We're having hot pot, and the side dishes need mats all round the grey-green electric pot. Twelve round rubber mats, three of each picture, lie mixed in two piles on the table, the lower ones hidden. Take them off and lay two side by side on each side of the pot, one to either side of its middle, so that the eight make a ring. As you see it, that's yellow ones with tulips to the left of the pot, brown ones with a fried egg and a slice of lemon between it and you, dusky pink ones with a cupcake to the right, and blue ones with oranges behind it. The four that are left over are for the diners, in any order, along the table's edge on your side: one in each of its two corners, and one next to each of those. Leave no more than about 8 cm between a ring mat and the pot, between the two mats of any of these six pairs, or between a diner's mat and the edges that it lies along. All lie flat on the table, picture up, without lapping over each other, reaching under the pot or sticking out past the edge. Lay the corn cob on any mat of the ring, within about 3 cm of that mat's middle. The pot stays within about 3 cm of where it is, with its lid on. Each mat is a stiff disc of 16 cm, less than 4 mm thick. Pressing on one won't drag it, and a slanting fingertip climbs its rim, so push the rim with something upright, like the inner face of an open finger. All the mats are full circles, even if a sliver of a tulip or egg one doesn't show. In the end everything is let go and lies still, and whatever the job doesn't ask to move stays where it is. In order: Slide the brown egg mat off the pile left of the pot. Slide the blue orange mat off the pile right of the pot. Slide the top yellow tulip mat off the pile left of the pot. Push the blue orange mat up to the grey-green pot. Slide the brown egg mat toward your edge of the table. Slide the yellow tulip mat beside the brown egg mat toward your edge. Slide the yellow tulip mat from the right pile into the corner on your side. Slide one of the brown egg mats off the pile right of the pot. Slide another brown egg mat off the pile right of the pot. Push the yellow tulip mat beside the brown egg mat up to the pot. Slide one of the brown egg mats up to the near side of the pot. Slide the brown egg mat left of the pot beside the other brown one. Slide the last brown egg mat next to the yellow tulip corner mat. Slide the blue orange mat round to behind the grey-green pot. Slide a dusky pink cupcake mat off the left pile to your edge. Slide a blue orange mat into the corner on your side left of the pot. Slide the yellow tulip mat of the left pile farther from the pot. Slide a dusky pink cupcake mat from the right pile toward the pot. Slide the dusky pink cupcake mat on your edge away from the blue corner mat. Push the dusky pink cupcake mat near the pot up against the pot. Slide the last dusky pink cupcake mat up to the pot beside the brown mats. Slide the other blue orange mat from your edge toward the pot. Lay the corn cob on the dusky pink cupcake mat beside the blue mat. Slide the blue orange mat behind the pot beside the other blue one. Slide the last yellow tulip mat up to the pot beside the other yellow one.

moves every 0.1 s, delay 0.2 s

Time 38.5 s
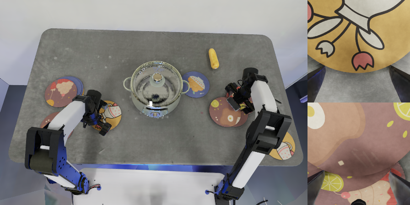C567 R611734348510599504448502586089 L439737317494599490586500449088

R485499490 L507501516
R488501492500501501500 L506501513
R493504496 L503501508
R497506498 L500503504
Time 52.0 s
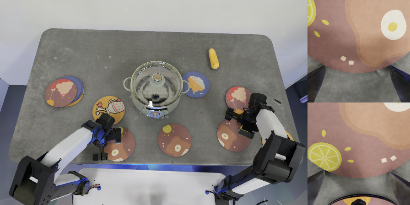C567 R611736325506599515409500541089 L448737295489599499508499400088

R503500482501503500500 L540501507501492498500
R502500484 L539501509500493498500
R500500491 L532500508500495498500
R500500496 L526500506500497497500
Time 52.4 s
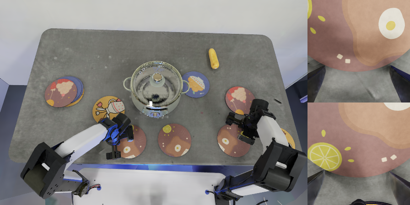C567 R612736318507599515410500544089 L461737297489599498515500401088

R500492499 L515500503
R500484500 L508500501
R501475502 L503493501
R501471502 L502485500
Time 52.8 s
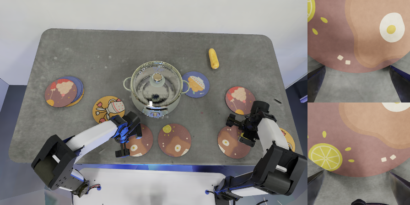C567 R612735317507599515410500544089 L468737298490599498518500402088

R501481500 L500482500
R500493498 L499485500
R500499498 L499489500
L499490501
